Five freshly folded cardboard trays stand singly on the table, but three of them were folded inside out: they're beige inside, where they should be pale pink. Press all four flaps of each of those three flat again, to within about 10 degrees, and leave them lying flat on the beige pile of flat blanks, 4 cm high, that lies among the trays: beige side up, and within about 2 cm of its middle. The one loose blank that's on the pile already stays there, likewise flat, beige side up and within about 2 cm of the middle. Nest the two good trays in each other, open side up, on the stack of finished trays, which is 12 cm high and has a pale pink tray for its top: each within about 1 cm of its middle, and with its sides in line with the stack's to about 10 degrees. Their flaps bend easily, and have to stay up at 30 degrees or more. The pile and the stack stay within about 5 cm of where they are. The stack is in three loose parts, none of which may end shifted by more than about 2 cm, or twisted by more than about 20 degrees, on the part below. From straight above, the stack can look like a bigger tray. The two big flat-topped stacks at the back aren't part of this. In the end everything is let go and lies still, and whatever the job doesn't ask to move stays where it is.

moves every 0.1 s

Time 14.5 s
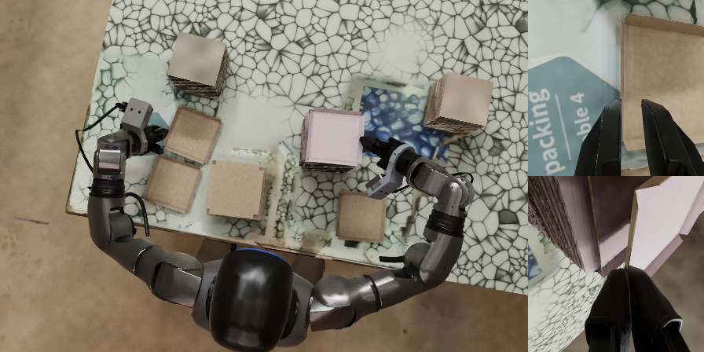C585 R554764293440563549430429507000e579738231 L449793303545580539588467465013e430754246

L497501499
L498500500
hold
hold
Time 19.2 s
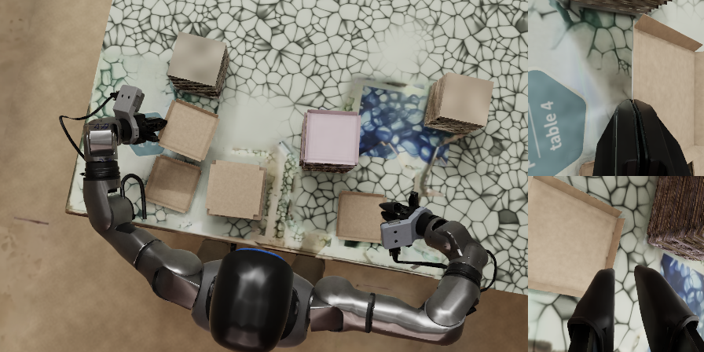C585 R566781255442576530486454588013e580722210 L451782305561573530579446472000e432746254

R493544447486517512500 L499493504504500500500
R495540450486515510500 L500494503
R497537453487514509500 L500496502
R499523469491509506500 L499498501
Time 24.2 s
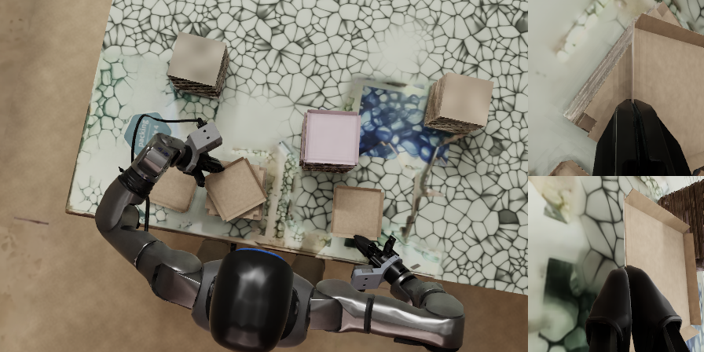C585 R555790242441553561507428569000e579721208 L483788279566574486541449424000e433752252

R500499498
hold
hold
hold
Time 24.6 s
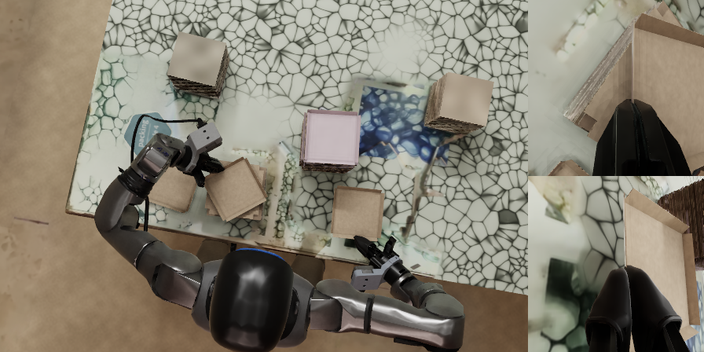C585 R555789242441553561507428569000e579721207 L483788279566574486541449424000e433752252

hold
R488496493500492500500 L498493503500500500514
R476492487500484500500 L496485506500501500514
R460487481500474499500 L488481503507507500509
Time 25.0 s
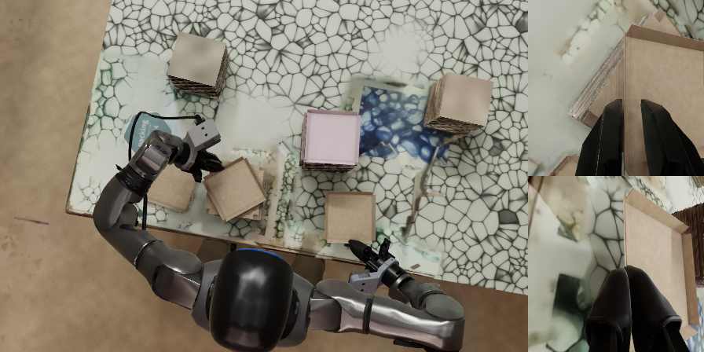C585 R550788239435554554499428570000e579719207 L482785281566574487540450423012e432749252

R450484479500469500500 L479482498514512499500
R443485486500470500500 L474490490523520498500
R440486493500473501500 L475495487528525496500
R441490508501480501500 L475497486532528495500
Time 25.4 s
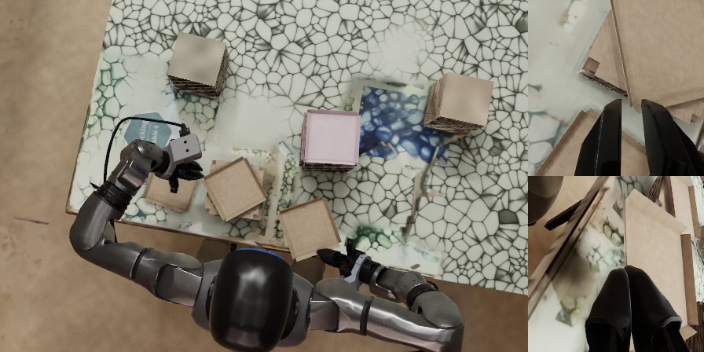C585 R531783234421554527474429565000e578718207 L470785275564576489523468408013e424742242

R443492520501487501500 L476495488534529494500
R446494531500493501500 L471496487536529493500
R451496536 L465498487537528494500
R453498538499500499500 L456505485535525496500
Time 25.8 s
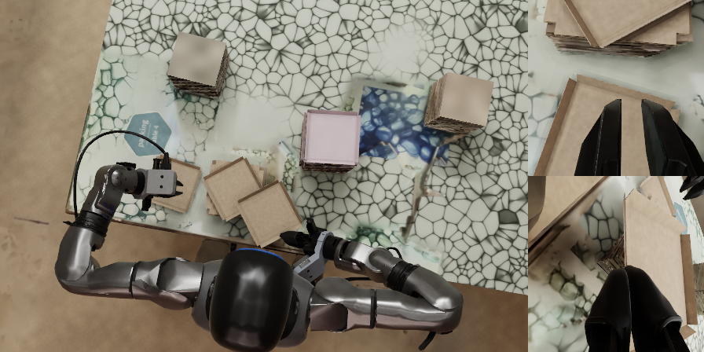C585 R511782244417553519468428561000e581732216 L458787267568573496491503400013e420740228

R455499539499500499500 L450512481531523498500
R458498535e485554543 L452519477522518500500
R464500535499501498500e478546539 L457522476515513502500
R481499527501502498500 L474514483507508502500e501503500
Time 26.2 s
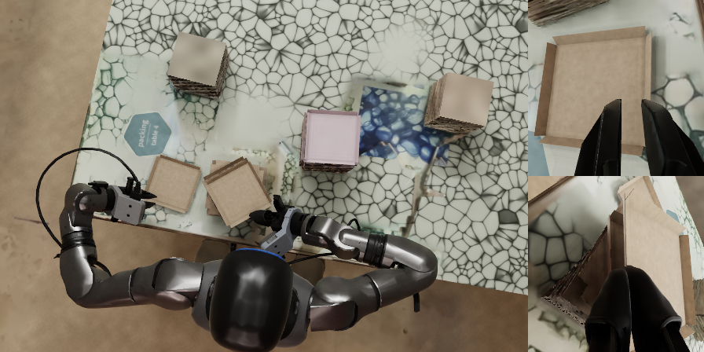C585 R496782254416553516467429562000e577749230 L443792261569572503473530409013e422749221

R494497516502502498500 L487508489501504502500e499495502
R501497507 L496503493
R498495504 L500502496
R497494502 L499501496
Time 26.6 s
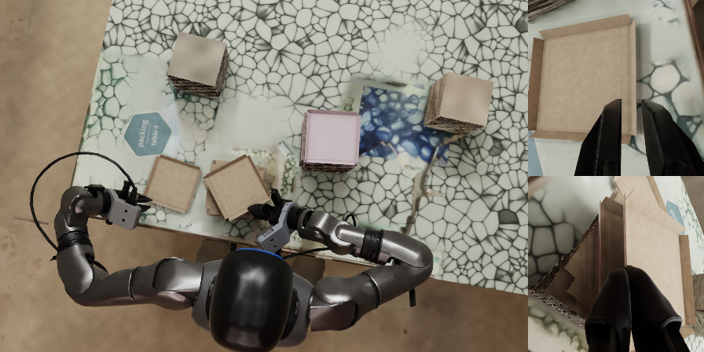C585 R496783257418555517466430562000e576751232 L442793260568573502470531410013e421748222

R497494502 L499501497
R497494501 L499501498
R498496500
R499498500
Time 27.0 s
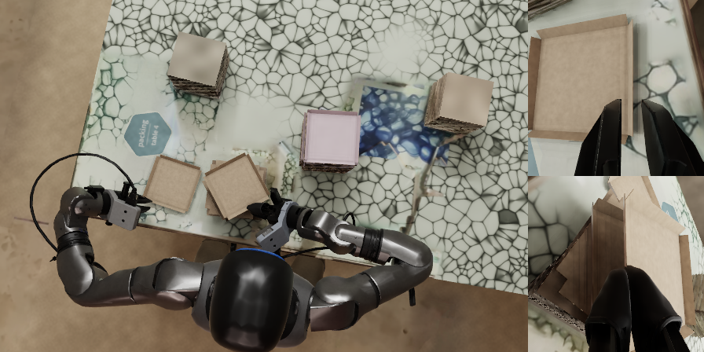C585 R495782257418554518467429562000e575751232 L441794259568573501470530409013e421748221

hold
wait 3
R498507500493500496500 L506507499
R497514499486500492500 L513514499
R498519499481500490500 L516518498
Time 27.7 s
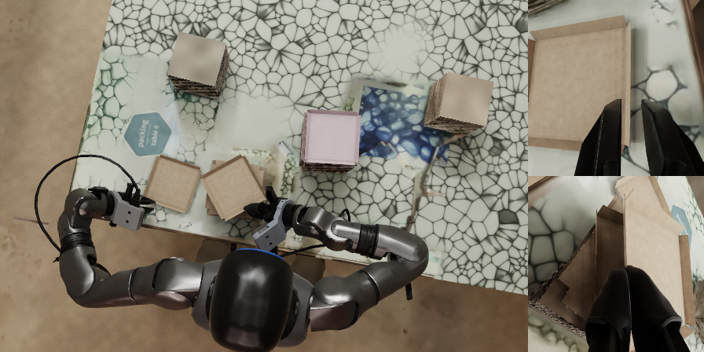C585 R494783257420559511462436567000e574752235 L444796259569573502471530409013e422750221

R501520499479501488500 L515517499
R502514500485501492500 L511513499e501503501
R503508501493502495500 L507509499e500500501
R504504502498502498500 L505506499
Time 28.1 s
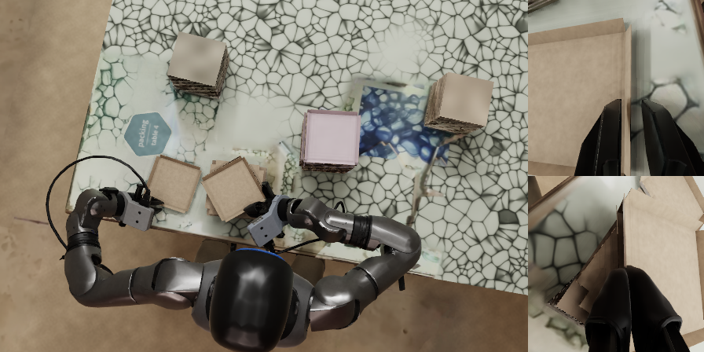C585 R494787256425566502458450576000e571753239 L447800259568573501470529409013e422751221

R502502502 L505504500
L504503500
L502502500
hold
